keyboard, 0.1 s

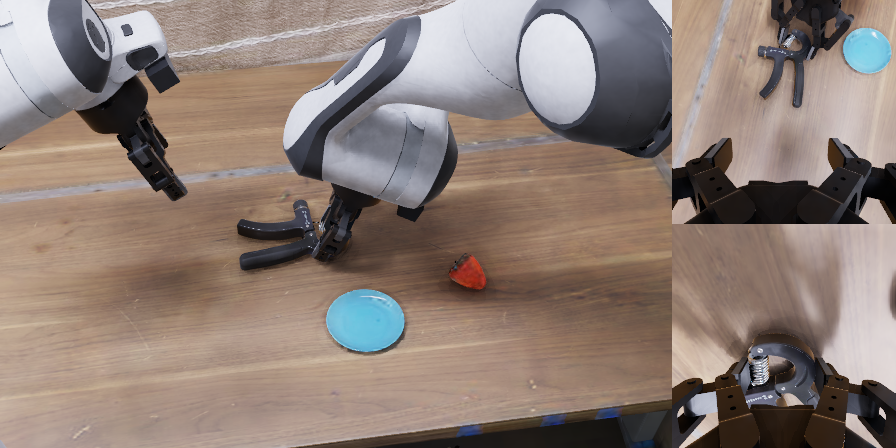R -13 831 789, -36 93 8, -17 2 -99, 54. L -201 671 747, 34 93 13, 38 0 -93, 85. Camera 854, 0 72 70, 100 0 0

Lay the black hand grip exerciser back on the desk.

R> r1 x40
